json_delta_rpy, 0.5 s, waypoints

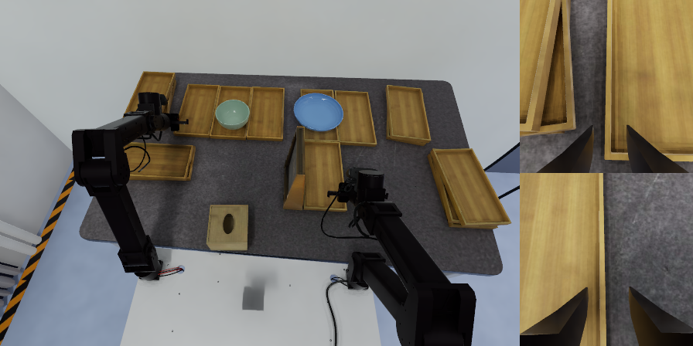R 265 -300 67, 67 -2 -74, -4 -100 0, 31. L 517 334 67, 66 0 -75, 0 -100 0, 24. Camera -135 -31 834, 50 3 -86, 4 -100 -1

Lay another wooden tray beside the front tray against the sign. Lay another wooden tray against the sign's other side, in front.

{"right": {"position": {"x": 75.7, "y": -113.2, "z": 22.9}, "rotation": {"roll": 0.1, "pitch": 0.7, "yaw": -1.5}, "grip": 0.36}, "left": {"position": {"x": -80.4, "y": 11.0, "z": 21.7}, "rotation": {"roll": 0.5, "pitch": 4.2, "yaw": 31.3}, "grip": 0.28}}
